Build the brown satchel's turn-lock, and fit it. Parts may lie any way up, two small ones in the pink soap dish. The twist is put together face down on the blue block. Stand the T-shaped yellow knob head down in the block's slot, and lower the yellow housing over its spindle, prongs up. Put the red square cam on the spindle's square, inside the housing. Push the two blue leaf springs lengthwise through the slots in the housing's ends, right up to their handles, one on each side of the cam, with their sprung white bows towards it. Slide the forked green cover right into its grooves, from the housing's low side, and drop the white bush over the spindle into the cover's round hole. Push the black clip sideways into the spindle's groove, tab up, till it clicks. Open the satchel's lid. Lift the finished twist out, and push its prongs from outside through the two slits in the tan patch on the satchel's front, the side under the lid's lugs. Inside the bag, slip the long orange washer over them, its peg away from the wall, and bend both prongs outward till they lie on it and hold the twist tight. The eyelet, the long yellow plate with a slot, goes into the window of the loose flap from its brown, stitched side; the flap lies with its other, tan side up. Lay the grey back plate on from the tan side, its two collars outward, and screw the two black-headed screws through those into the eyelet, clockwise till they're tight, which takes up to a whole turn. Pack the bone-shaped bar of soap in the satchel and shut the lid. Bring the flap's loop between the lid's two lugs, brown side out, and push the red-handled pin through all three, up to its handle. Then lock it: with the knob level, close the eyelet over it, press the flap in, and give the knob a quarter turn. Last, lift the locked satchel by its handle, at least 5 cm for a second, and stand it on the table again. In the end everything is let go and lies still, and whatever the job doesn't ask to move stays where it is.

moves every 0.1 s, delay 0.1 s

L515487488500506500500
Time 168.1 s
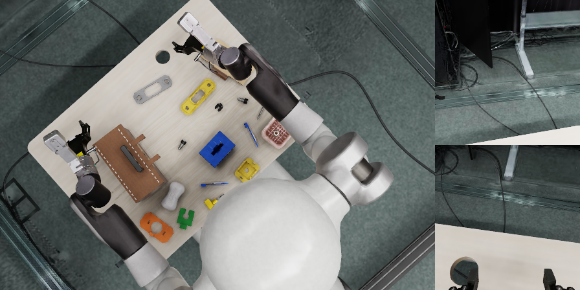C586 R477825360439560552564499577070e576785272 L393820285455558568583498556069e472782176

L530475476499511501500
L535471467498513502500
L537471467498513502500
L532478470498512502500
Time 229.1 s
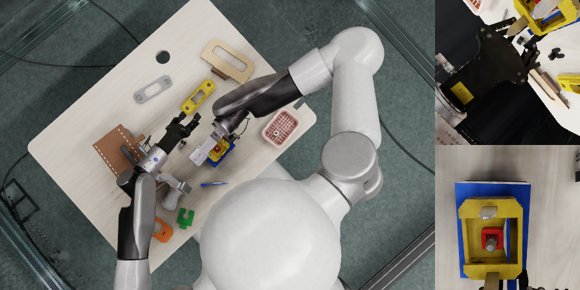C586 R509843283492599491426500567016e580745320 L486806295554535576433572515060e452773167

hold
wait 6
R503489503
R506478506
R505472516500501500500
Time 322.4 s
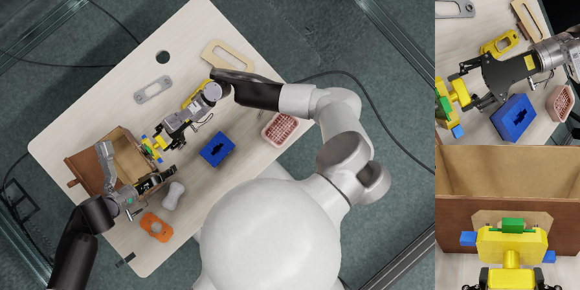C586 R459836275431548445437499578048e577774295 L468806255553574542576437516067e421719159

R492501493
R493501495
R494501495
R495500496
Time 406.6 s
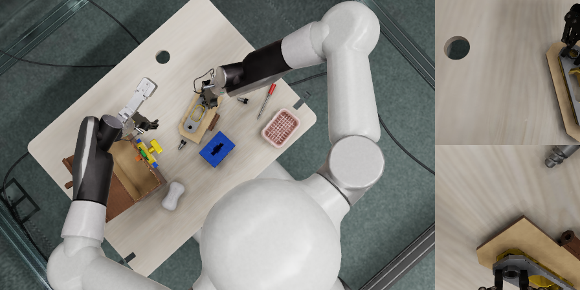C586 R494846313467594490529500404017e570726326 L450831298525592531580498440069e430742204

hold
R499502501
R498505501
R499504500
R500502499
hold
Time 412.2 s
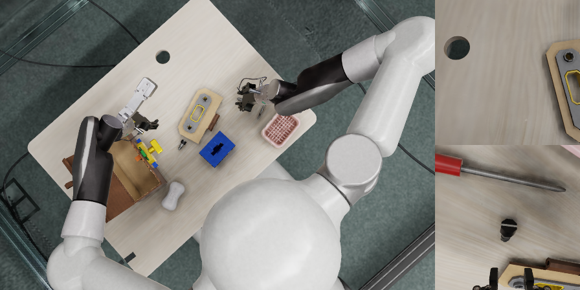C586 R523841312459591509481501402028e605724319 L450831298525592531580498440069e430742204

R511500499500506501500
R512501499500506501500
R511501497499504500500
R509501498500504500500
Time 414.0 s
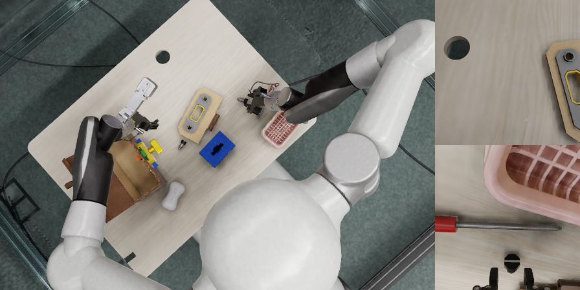C586 R531848312460590515467501406028e606727318 L450831298525592531580498440069e430742204

R497508500
R497507500
R496507501
R496507501
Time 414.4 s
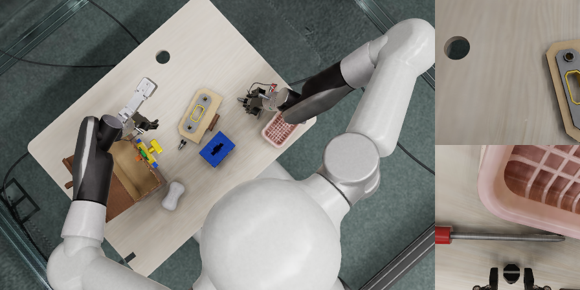C586 R530851312460590515467501406028e603729319 L450831298525592531580498440069e430742204

R495506501
R496504501
R497502500500500501472
R499501500500500501472
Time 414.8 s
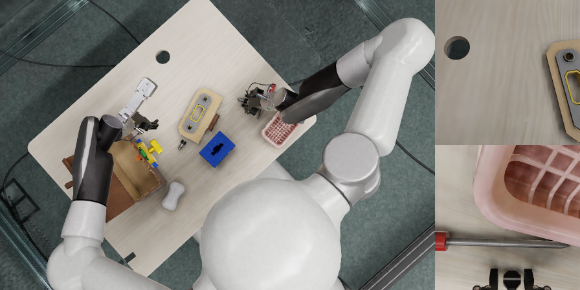C586 R529853312460590515467501406023e601731320 L450831298525592531580498440069e430742204

R499500500500500500483
R499500500500500500484
R499500500500500500484
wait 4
R500489500
R500478500
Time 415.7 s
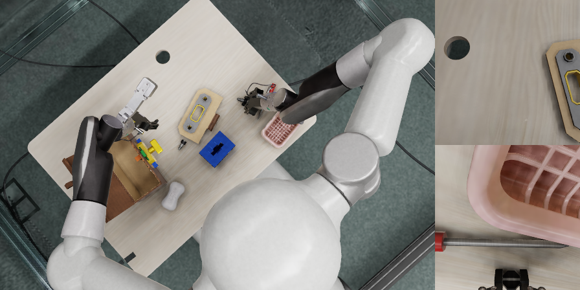C586 R529853312460590515467501406018e601730320 L450831298525592531580498440069e430742204

R495476503495505500490
R490480504490510499490
R487486504489512499490
R486490503488513499490
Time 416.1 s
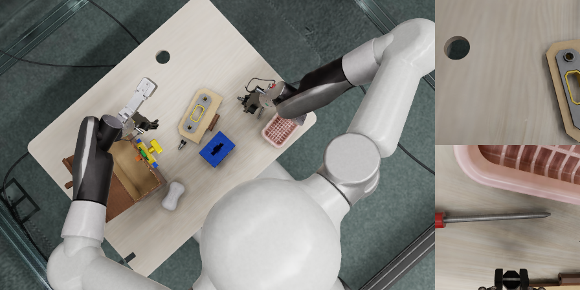C586 R528846311463593509458492410018e604727319 L450831298525592531580498440069e430742204

R487492503488513498490
R486492504488513499490
R487493504488513499490
R488493504488513498490
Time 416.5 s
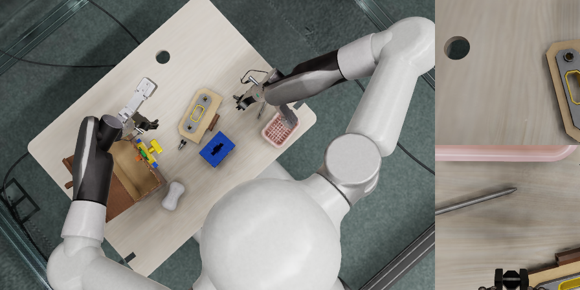C586 R524843311467594498440478423018e602726320 L450831298525592531580498440069e430742204

R487493503488513498490
R487493504488513498490
R488493504488513498490
R487494505488513498490
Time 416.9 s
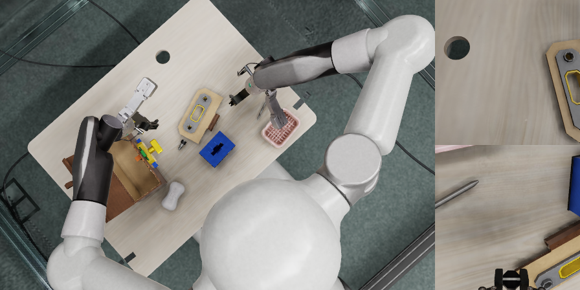C586 R520841311469594486426467442018e600727321 L450831298525592531580498440069e430742204

R488495504488513498490
R488495504488513498490e494506501
R488495503488513498490
R489498502487514498490
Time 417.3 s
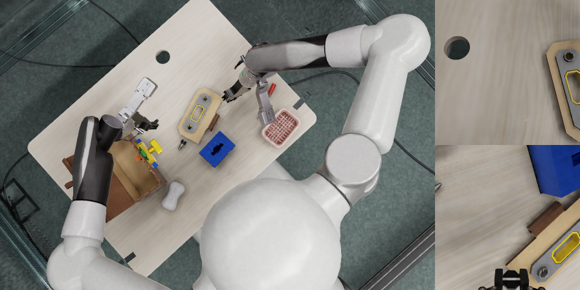C586 R515839311469592475415461464018e596728322 L450831298525592531580498440069e430742204

R490499502487513498490
R490499503488513498490
R490499502488513497490
R490499502487513497490
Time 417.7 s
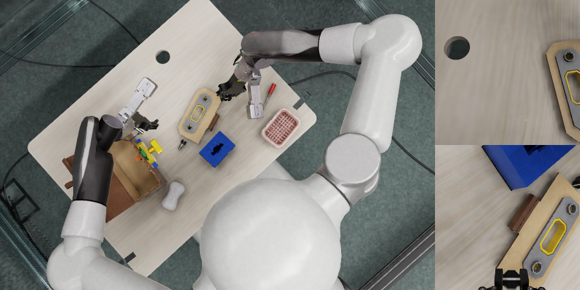C586 R511838311466587464409460489018e593730323 L450831298525592531580498440069e430742204

R490500502487513498490
R490501502488513498490
R491501501488513497490
R490501501487513497490
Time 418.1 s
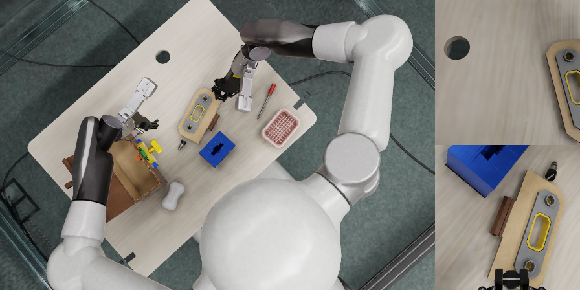C586 R506837312461580455408463515018e589733323 L450831298525592531580498440069e430742204

R490502502487513498490
R490503502488513498490
R491503501487513497490
R491503501487513497490
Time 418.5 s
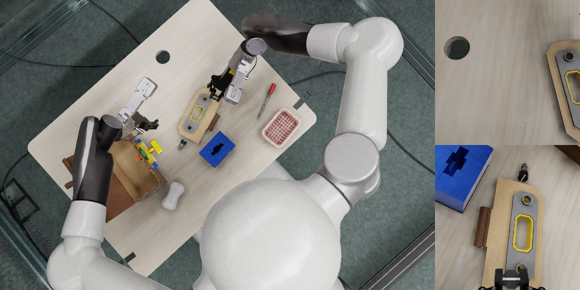C586 R502837312454572448412472539018e586736322 L450831298525592531580498440069e430742204

R491504501488513497490
R490504501487514497490
R494503501493508498490
R496503501494506499490
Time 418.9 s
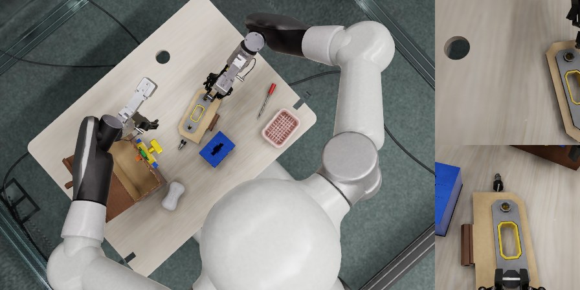C586 R498838312447565445420484558018e583740321 L450831298525592531580498440069e430742204

R494500501492508499490
R495502500492508498490
R494502500492509498490e501511495
R493502501491510498490e500512495
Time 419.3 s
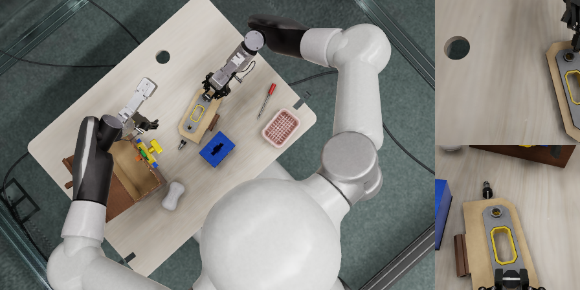C586 R496838312442560445427492568018e582743321 L450831298525592531580498440069e430742204

R494502501491509498490
R497502500495504499490
hold
hold
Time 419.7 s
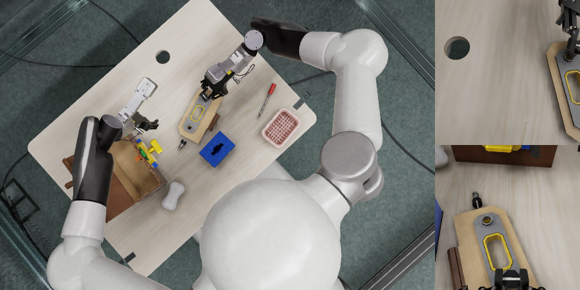C586 R494839312438556445433500575018e582746319 L450831298525592531580498440069e430742204

hold
hold
R500502501502501499490
R501504501504501498490
R501502501
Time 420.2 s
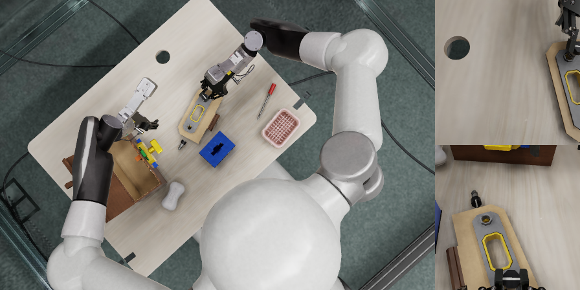C586 R494840312439557446434500575018e582746319 L450831298525592531580498440069e430742204

hold
hold
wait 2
R500503501
R500506500
